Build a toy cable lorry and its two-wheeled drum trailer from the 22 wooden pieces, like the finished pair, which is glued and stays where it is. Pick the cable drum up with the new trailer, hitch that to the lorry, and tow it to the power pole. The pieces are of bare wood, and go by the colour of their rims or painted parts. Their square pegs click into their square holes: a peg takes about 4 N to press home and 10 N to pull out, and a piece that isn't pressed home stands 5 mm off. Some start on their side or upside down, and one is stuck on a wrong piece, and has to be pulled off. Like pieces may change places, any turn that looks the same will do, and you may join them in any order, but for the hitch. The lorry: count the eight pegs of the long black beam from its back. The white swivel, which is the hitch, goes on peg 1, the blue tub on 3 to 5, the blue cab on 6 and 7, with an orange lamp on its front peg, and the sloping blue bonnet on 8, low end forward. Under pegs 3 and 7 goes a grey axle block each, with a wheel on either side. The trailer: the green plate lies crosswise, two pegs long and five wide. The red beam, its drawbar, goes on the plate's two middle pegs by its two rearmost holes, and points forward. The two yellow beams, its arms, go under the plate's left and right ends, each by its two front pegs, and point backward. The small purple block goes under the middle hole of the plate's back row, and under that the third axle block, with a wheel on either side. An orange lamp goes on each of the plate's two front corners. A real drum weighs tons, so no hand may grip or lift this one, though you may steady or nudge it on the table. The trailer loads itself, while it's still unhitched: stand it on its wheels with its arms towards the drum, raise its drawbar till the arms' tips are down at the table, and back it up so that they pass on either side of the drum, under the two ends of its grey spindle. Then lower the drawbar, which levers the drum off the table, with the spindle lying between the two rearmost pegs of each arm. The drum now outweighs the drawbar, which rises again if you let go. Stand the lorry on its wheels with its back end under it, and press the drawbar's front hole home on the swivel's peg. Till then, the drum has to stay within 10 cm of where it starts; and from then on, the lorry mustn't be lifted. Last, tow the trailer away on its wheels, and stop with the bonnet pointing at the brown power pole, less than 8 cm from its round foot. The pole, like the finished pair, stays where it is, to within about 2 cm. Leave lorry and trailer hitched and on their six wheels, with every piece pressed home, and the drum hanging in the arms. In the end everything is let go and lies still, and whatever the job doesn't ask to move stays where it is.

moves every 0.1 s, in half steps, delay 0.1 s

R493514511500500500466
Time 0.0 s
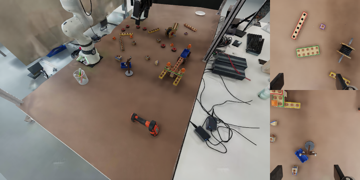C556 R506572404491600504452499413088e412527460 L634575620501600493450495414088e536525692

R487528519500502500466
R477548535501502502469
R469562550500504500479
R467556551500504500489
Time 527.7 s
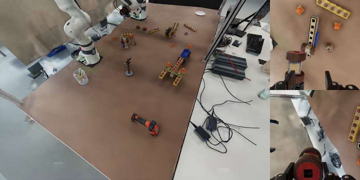C556 R470615560461551576513585450052e394523484 L475605580496586450587528542055e503527726

L461490465483514488500
L479510463488508492500
L492524460492504496500
L498530457493502498500
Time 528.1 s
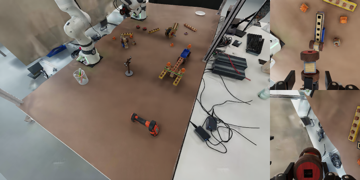C556 R470614560461551576513585449052e394523484 L468602578497583445591525533055e502527726

L499530459
L498528463
L497524466
L497522469
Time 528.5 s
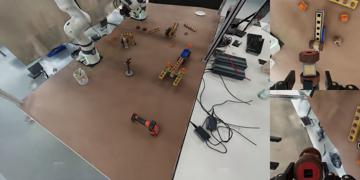C556 R470614560461551576513585449052e394523484 L468605575497583445592525532055e502526722

L497520469
L497516471
L497512474
L496506477
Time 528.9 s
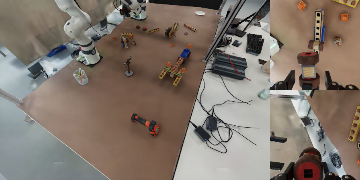C556 R470614560461551576513585449052e394523484 L468608574497583445592524531055e501526719

L495504478
L496502480
L496504483
L498504488
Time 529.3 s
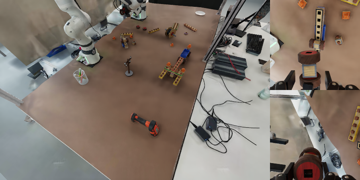C556 R470614560461551576513585450052e394523484 L468608572497582443592525531055e501526718

L499502493
hold
hold
hold
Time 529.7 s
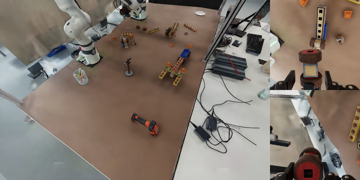C556 R470615560461551576513585450052e394523484 L468609570497582443591526532055e501525716

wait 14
L501502504
L501502504
L501504504
L501512494503498500500
L500522484
L499532474
L499540464503496503500
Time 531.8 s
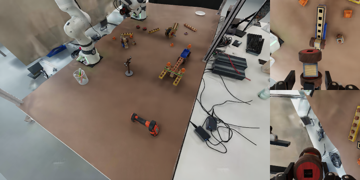C556 R470615560460551576513585450052e394523484 L468609570498582443591525532055e501525716

L496532464
L492528462501500507500
L489524462499500506500
L488520461
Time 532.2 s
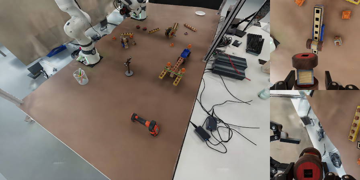C556 R470615560460551576513585450052e394523484 L469614569499583444591524534055e500525712

L486516465
L487512466499502506500
L487514469499502506500
L487516469499502506500
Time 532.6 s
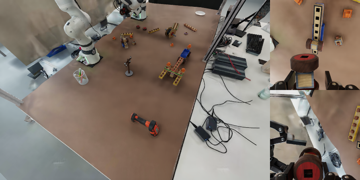C556 R470615560460551576513585449052e394523484 L469617566500583444591523534055e500525708

L488514471499500506500
L487510472499500508500
L487506475499500508500
L488504476498502507500
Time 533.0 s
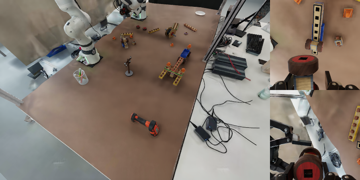C556 R470615560460551576513585449052e394523484 L469619565500583444591523534055e501524705

L489502478499502506500
L488500479
L489500481499500506500
L489498481
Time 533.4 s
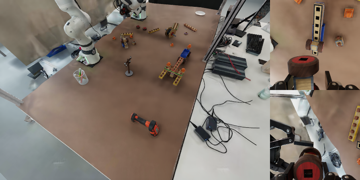C556 R470615560460551576513585449052e394523484 L469620564499583444591524534055e501524704

L490498482
L492498484
L494500487
L496500493
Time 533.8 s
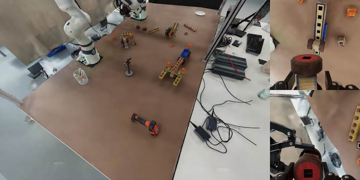C556 R470615560460551576513585449052e394523484 L468619563498583444591525534055e501524702

hold
hold
hold
hold
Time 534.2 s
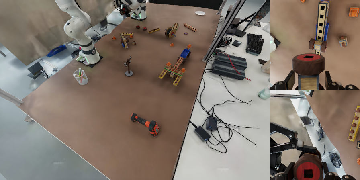C556 R470615560460551576513585449052e394523484 L467620562497583444590526534055e502524701

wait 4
L503498503
hold
hold
hold
L503502503
L503502503
L503504503
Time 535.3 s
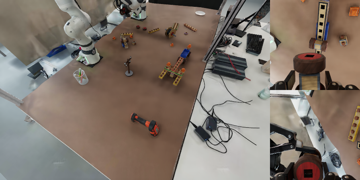C556 R470615560460551576513585449052e394523484 L467619562497583444590526534055e502524701

L503504503
L503504503
hold
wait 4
L500500500500500500460
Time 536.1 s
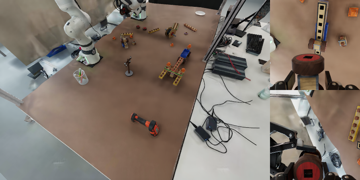C556 R470615560460551576513585450052e394523484 L468620562498583444590526534055e502524701

L500500500500500500460
L500500500500500500460
L500500500500500500460
L500500500500500500467
